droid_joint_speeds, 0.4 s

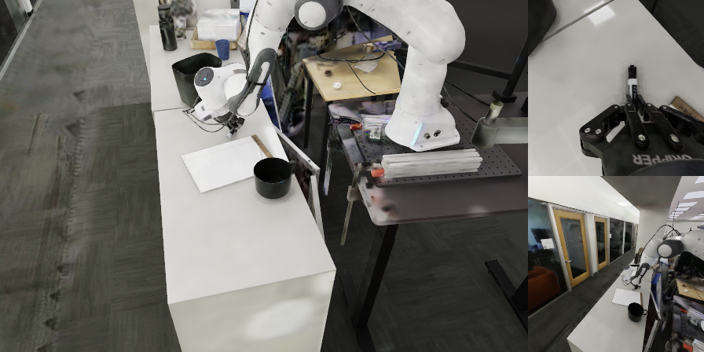R joints -15 64 -9 -89 -33 142 -54, 545 -316 20, -25 -41 -88, -87 49 2, 16. Camera 560 1007 957, -7 -74 -67, -99 10 0

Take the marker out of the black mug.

[0.00, 0.00, 0.01, 0.00, 0.00, 0.00, 0.00, 1.00]
